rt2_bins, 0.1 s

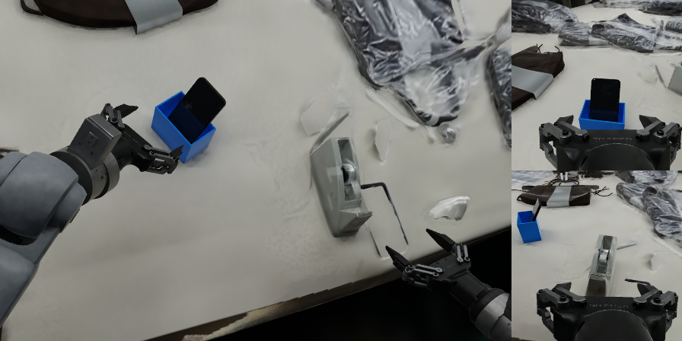R 303 -354 176, 79 19 -58, 26 -97 3, 102. L 525 100 186, 62 -58 -53, -69 -72 -3, 102. Camera 154 201 865, 37 -34 -87, -14 -94 31

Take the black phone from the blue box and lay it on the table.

0 128 128 128 128 128 128 0 132 127 129 131 129 126 0
